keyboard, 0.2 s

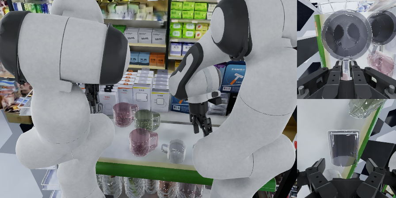R 217 723 766, 16 94 -30, 29 -33 -90, 80. L -222 607 844, 2 100 -1, 17 0 99, 13. Camera 838, 0 58 82, 100 0 0

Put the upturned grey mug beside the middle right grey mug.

R> f5 L> f4 x13
